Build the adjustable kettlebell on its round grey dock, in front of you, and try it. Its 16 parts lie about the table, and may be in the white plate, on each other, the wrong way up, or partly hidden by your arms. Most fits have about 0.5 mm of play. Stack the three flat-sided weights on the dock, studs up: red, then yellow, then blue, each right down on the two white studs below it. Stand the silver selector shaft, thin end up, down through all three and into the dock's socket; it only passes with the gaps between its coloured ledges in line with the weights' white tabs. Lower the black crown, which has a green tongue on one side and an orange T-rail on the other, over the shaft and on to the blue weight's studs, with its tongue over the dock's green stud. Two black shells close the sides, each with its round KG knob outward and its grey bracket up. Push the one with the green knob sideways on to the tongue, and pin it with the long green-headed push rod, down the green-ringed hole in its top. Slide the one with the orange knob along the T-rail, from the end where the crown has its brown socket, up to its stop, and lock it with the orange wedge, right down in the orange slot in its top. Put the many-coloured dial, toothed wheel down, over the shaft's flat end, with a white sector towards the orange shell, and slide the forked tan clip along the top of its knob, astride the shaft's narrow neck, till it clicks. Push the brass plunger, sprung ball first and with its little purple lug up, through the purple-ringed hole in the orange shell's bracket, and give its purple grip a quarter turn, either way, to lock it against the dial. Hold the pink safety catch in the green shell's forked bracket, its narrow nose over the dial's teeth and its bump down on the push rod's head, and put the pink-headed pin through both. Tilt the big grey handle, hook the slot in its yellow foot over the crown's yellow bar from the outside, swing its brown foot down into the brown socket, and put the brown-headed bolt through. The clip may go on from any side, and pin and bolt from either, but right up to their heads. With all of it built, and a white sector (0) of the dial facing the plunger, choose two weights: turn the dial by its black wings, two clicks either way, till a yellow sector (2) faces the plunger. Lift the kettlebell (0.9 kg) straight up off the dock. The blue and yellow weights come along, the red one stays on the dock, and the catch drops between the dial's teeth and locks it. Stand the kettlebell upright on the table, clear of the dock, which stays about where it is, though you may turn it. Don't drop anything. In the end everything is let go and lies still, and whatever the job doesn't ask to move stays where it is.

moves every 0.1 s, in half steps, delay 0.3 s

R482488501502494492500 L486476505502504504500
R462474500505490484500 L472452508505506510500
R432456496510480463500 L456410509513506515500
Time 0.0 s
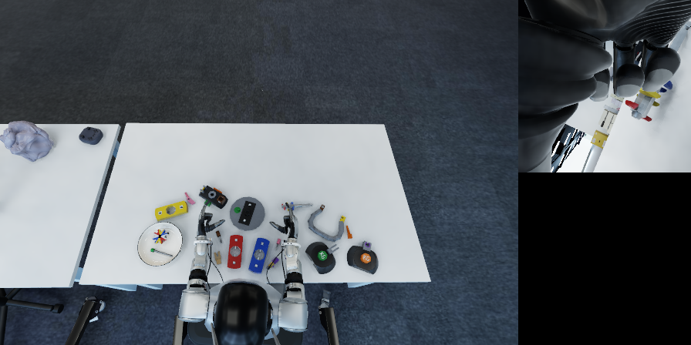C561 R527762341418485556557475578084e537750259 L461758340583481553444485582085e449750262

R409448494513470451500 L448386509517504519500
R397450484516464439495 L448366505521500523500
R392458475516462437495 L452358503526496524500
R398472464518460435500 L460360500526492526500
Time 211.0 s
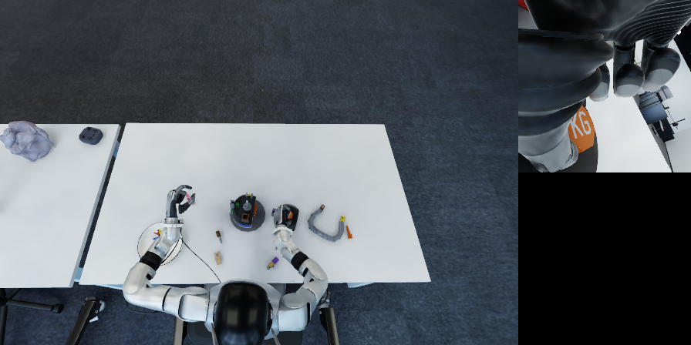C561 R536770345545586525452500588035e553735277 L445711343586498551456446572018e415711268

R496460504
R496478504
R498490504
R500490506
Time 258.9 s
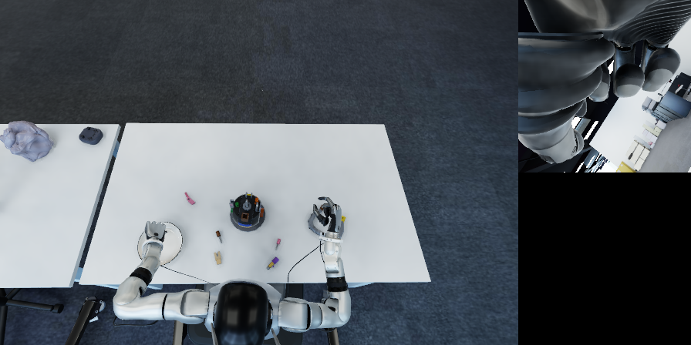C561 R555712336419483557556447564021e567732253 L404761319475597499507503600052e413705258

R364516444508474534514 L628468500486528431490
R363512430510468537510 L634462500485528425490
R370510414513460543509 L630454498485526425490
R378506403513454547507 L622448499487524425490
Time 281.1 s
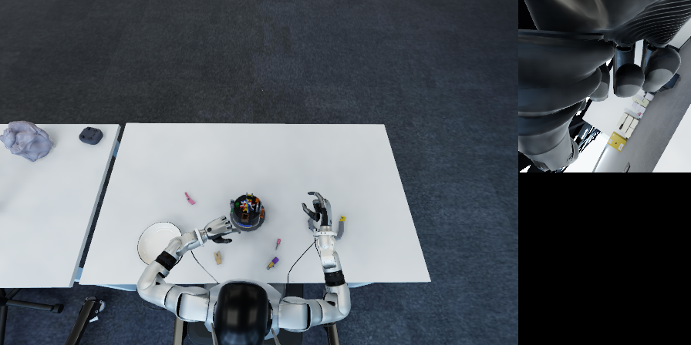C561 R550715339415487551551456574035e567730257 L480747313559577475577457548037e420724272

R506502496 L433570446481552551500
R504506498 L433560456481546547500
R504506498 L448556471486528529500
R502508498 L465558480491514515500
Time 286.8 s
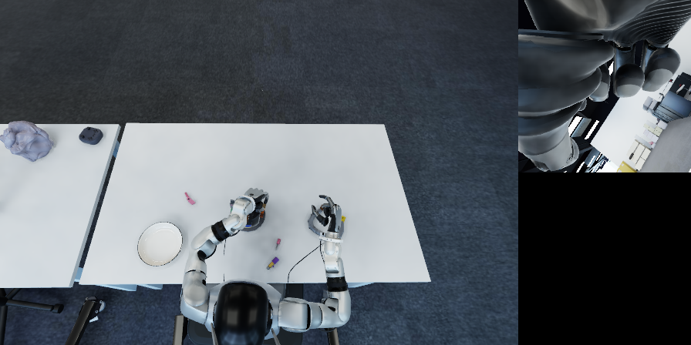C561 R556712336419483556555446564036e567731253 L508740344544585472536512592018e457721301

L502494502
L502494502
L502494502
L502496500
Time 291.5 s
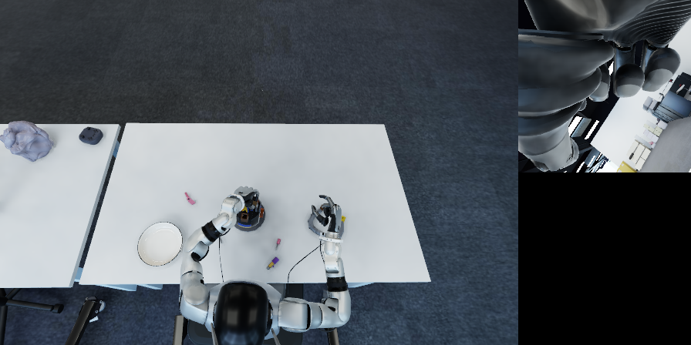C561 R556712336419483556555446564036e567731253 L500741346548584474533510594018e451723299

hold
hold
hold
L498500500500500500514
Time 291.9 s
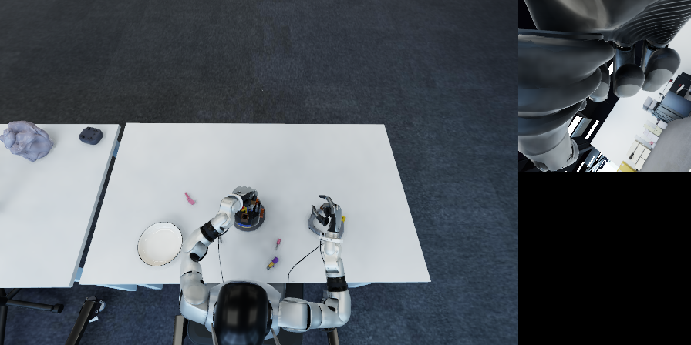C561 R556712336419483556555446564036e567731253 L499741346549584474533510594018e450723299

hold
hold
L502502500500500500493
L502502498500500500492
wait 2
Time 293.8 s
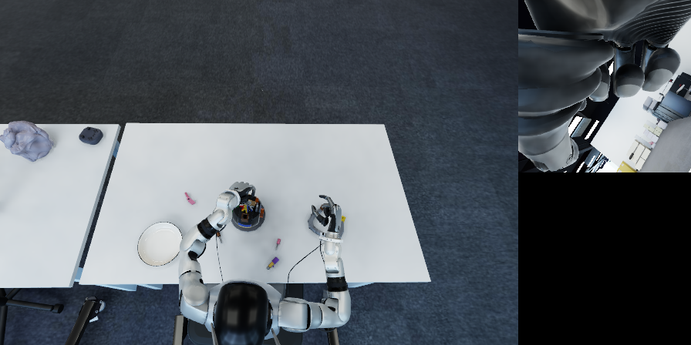C561 R556712336419483556555446564036e567731253 L497734348548584475533509594022e449719300

L498492502
L498494502
L500496502
hold
hold
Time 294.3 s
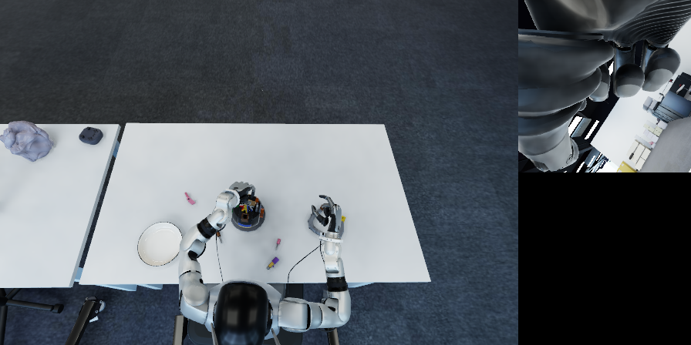C561 R556712336419483556555446564036e567731253 L496733348549584475532509594022e449719300

hold
hold
L504500494506512504500
L507498490514522505500
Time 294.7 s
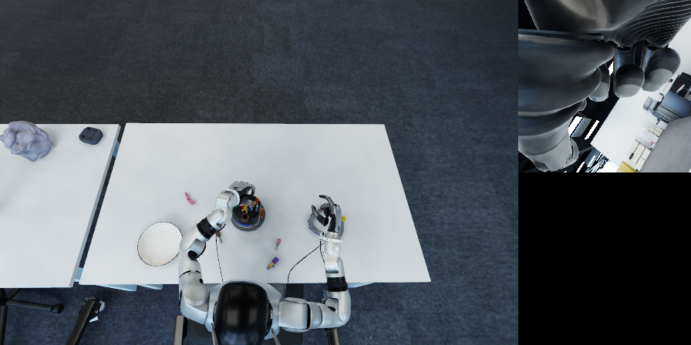C561 R556712336419483556555446564036e567731253 L496733348549584475532509594022e449719300

L521500477531536510500
L532506466541546514500
L545514451551554517500
L553518447559556518500
L556526436559558518505
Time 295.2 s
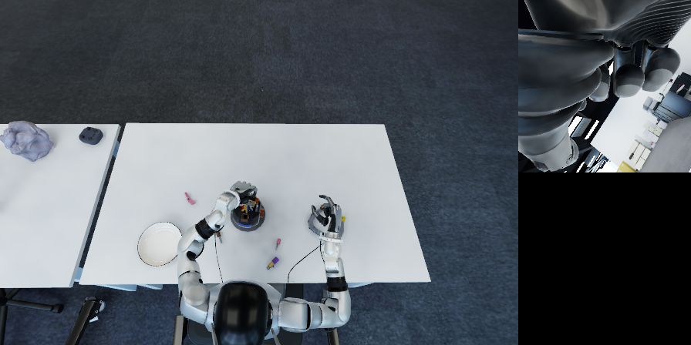C561 R556712336419483556555446564036e567731253 L498732346543587478545500589022e447719299

L556532432559560518505
L552542427557562517500
L547548423555564517500
L539554417551566517500
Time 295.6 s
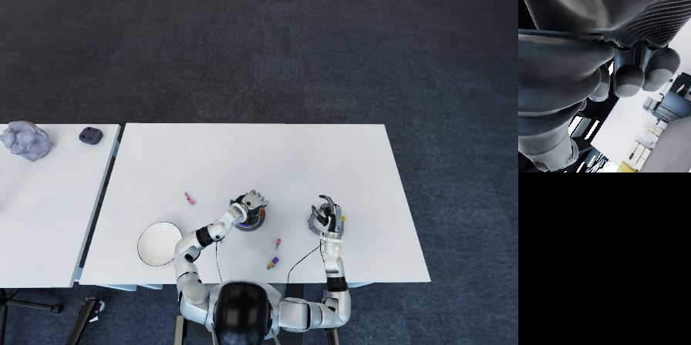C561 R556712336419483556555446564036e567731253 L507735336530595497573479565024e444723297

L535558414547568517500
L525564410541572518500
L518566407537574518500
L508570405531576520500
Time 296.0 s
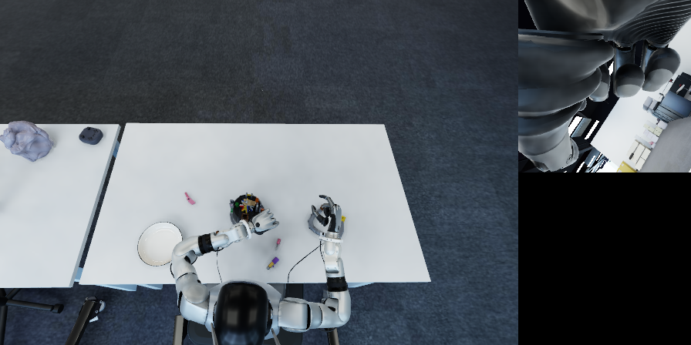C561 R556712336419483556555446564036e567731253 L515743323525595518593471524025e442725295

L502570404529576522500
L492572406524576525500
L484574409518574527500
L483566423512566525500
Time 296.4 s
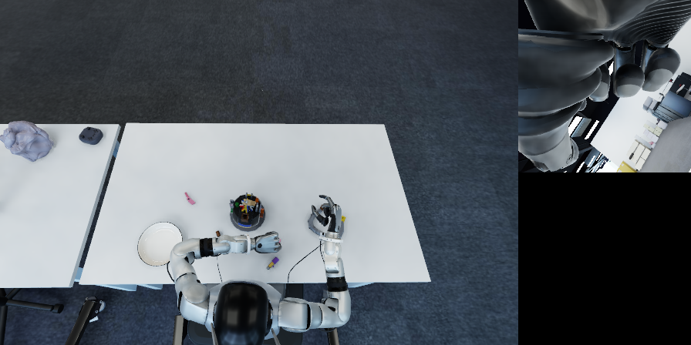C561 R556712336419483556555446564036e567731253 L517753308526593528595481476025e442725295

L482560437508558526500
L488560461503536518500
L495562478499516510500
L497544490
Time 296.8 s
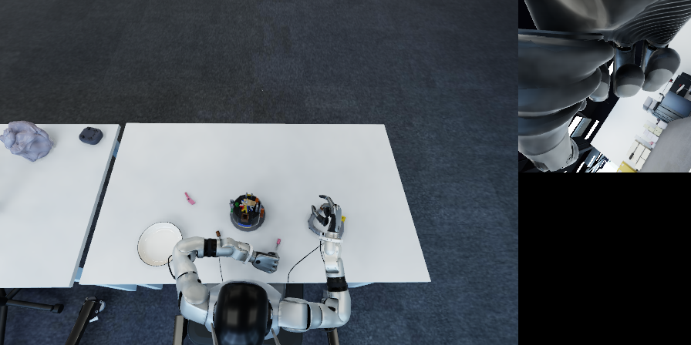C561 R556712336419483556555446564036e567731253 L516763294525593528578498437025e444724297

L498522494
L498508494
L500506492
L500506492
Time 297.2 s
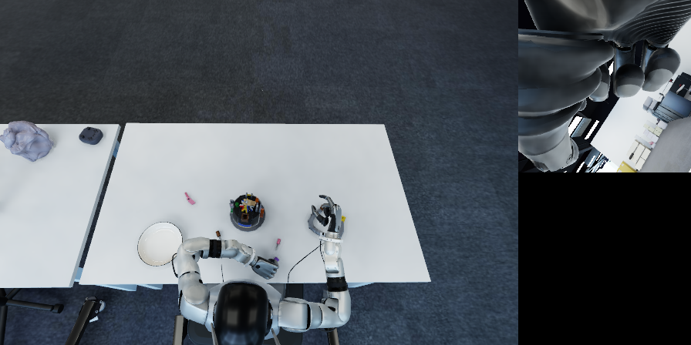C561 R556712336419483556555446564036e567731253 L515771291522594526570503429025e448725297

L500506492
L500504492
L500502496
hold
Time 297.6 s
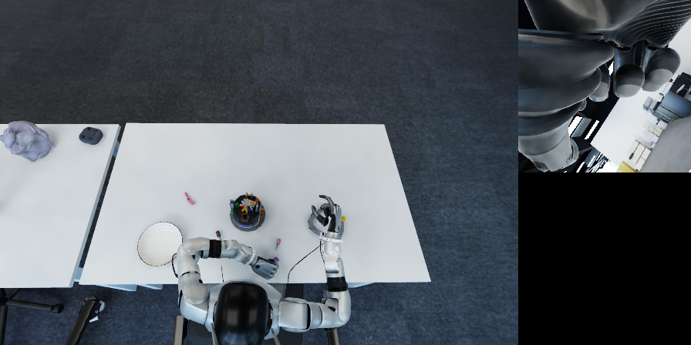C561 R556712336419483556555446564036e567731253 L515771291522594526570503429025e448725297

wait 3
L502510502
L502518504
L502524508
L503524510502502500500
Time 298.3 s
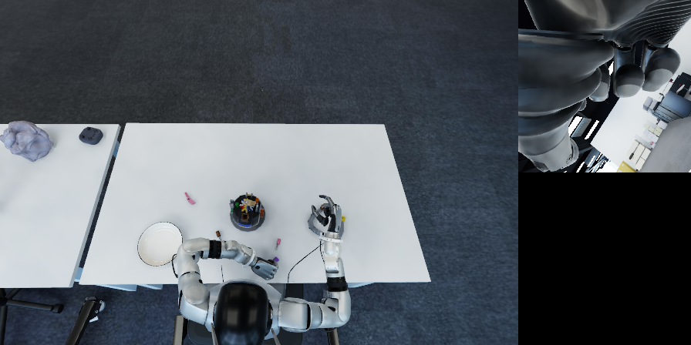C561 R556712336419483556555446564036e567731253 L515772290522594525570502429025e448726297

L502522508502502500489
L502520506502500500489
L500512504500500500480
L500506504500500500484
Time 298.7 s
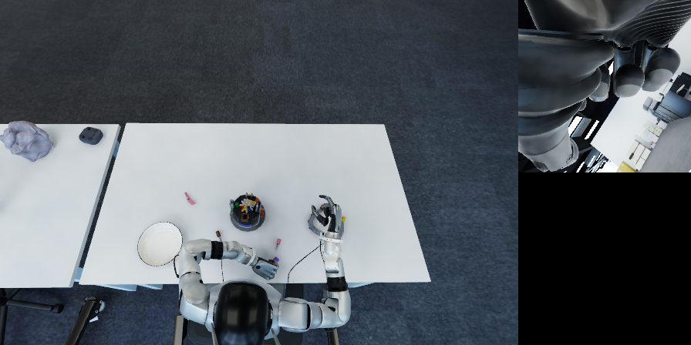C561 R556712336419483556555446564036e567731253 L515776291523594525569502428024e449727296

L500502502500500500491
L498502502500500502491
L498502500500500502491
L498492500
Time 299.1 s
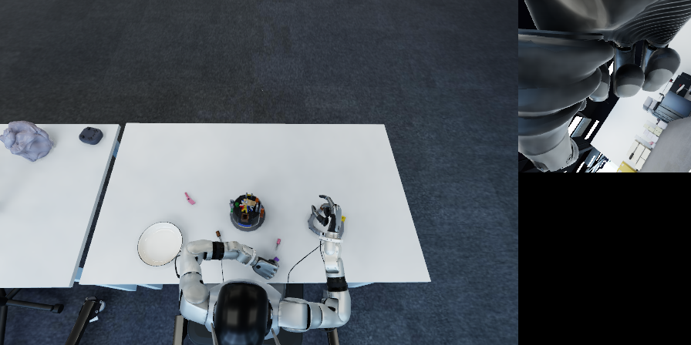C561 R556712336419483556555446564036e567731253 L516777291524594525569501428013e450728296

L498482502
L498464500
L504448500
L506458498
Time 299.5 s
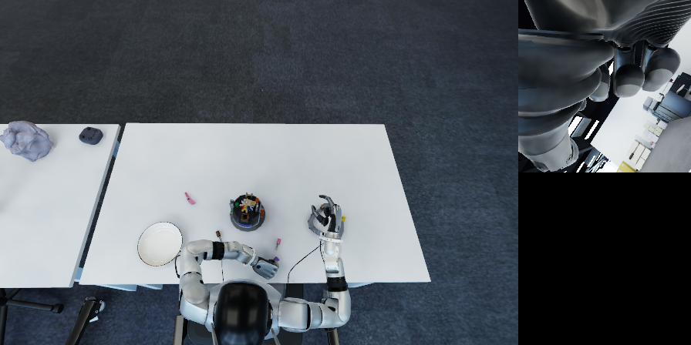C561 R556712336419483556555446564036e567731253 L515777292523594525569503428013e450728296

L506476498
L504490500
L504492502
L504492502
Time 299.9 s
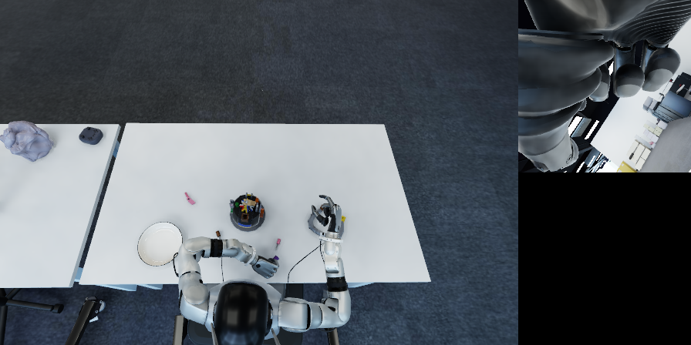C561 R556712336419483556555446564036e567731253 L515772292522594526569504428013e449725297

L504490502
L502492502
L502496502
hold
hold
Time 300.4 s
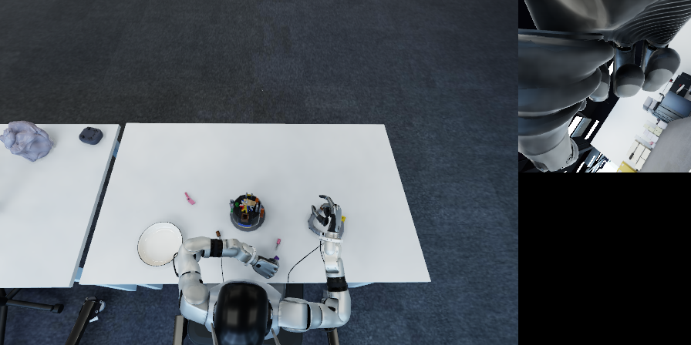C561 R556712336419483556555446564036e567731253 L515771292523594525569503428013e449725297

hold
L512478497494494494491
L526458494487488491491
L542430491471476480491
L550412493458466473491
L552396497448458469491
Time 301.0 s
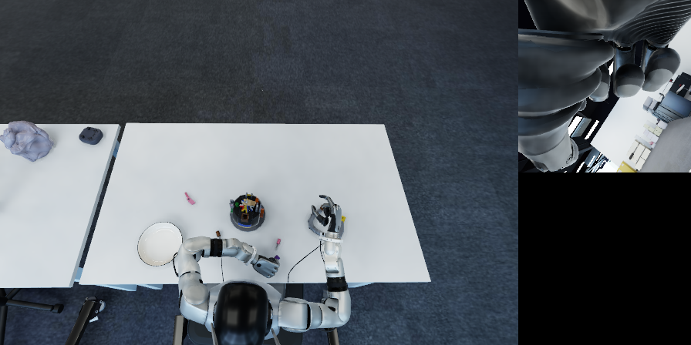C561 R556712336419483556555446564036e567731253 L517769292524594524571500429013e449725297

L550388503444454469491
L541390512440454472491
L531396518438452472491
L516406527438452474491
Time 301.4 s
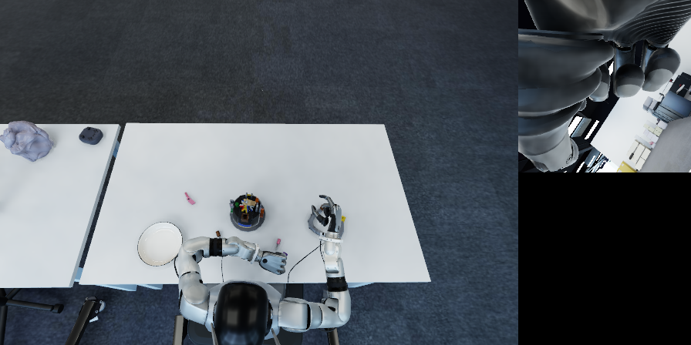C561 R556712336419483556555446564036e567731253 L525754291534594508582475448013e449726297

L506412532438454476491
L492422537436456476491
L484430541436456476491
R484514497494490506500 L471442544436458476491
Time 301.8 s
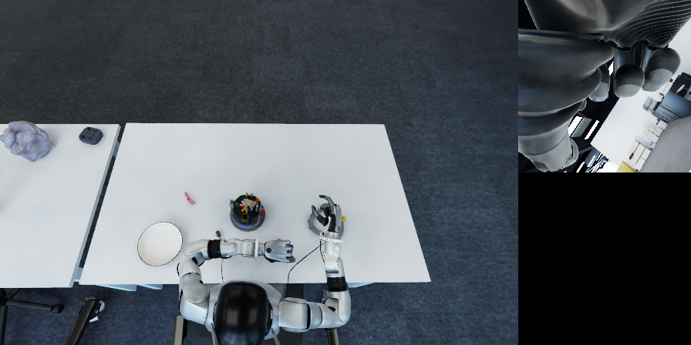C561 R556712336419483556555446564036e567731253 L530737295549586487585449487013e449730295

R469528492491480513500 L463450544436460474491
R441544484484462525500 L451460543436464472491
R422554477478450533500 L443468544436466470491
R412550471474442540500 L430476540438472464491e482538443
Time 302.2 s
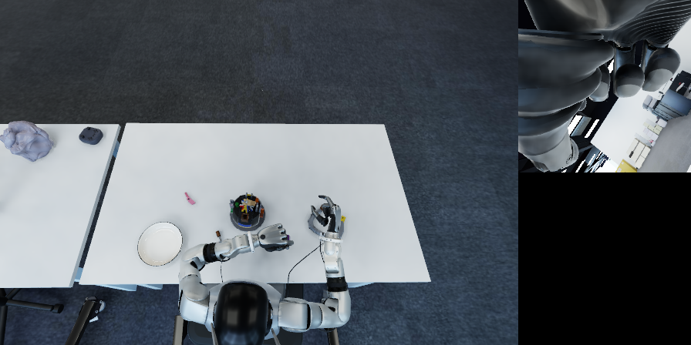C561 R555713336418483554554448566036e567731253 L527725302566569472575441531013e448734290

R410542469472438540500 L422484539437474460491e482538437
R410532467470438540500 L412490533443480455491
R410524467469438542500 L409490526447486451491
R412514467468436540500 L417494515457494453491
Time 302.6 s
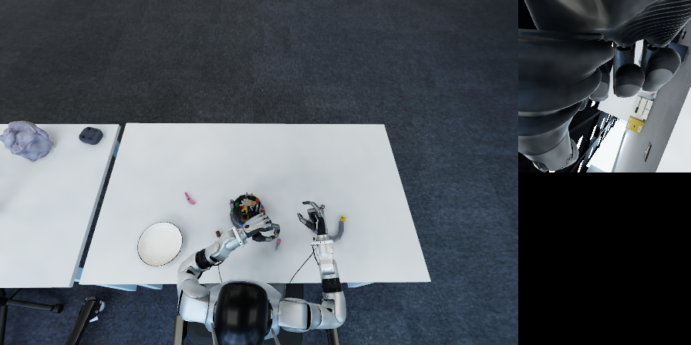C561 R542722332410472532540467585036e564735252 L516721311584541465553449568013e444740282

R412508467466436540500 L429498510463498454491
R418502473464436536500 L444500505476502463491
R420500477462438534500 L454502503482504473491
R433500482464446528500 L476502497491504487491
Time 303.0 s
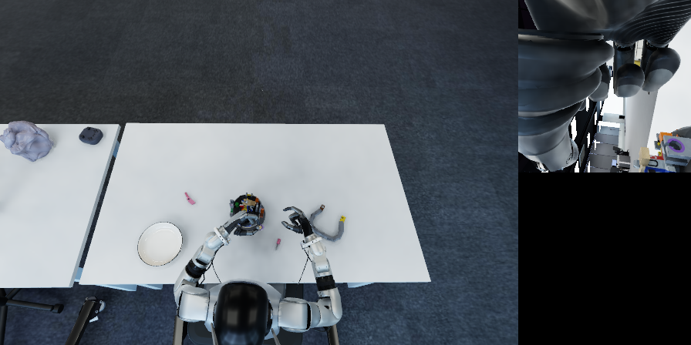C561 R526726327412454505511490599036e562737255 L500720316594504467532462587013e441745271

R441502484467454522500 L492502495496504494491
R447508483479470513500 L502504492
R447514481489484509500 L504506492
R463510486494494504500 L504506492
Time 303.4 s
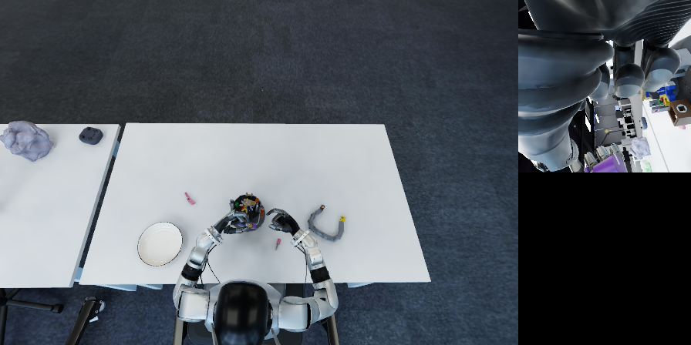C561 R513725324423437487477509597036e560737261 L493720318594487468526467590013e440746266

R479504491 L504506492
R492500495 L504506494
R494502496 L504504494
R494502496 L504502496
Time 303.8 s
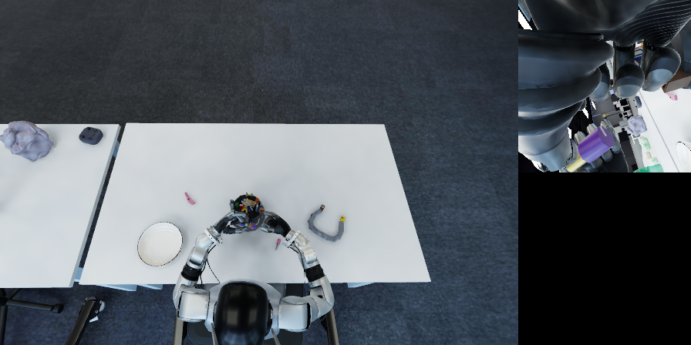C561 R506727321427433486468514594036e558739263 L493720318594487468527467590013e440746266

R494500496
R496500498
R496500498
hold
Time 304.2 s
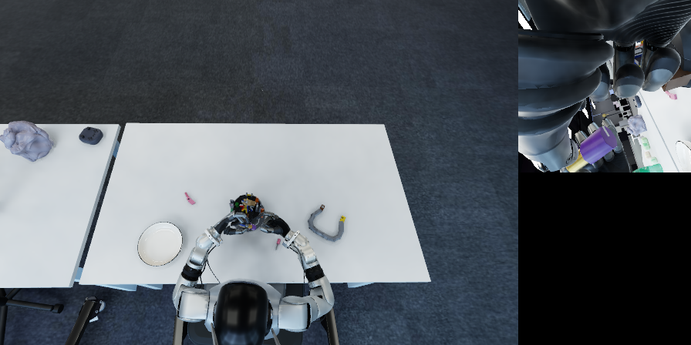C561 R506727321427433486468514594036e558739263 L493721317593487467528467590013e440746265

hold
hold
hold
R490504497502500502500
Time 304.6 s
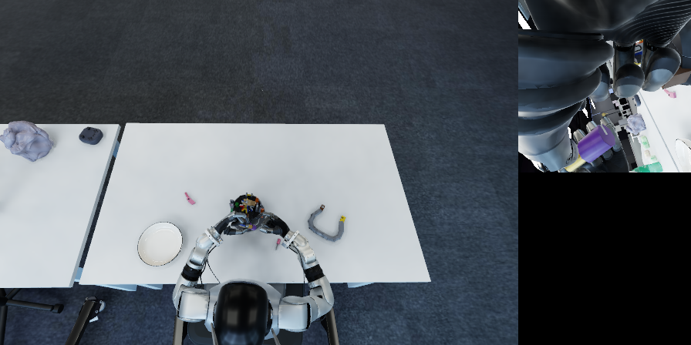C561 R506727321428433485467515593036e558739263 L493721317593487466528467590013e440746265

R484506493502500506500
R486506495
R488508495502502504500
R488508495
R488510495500502504500
R490508495
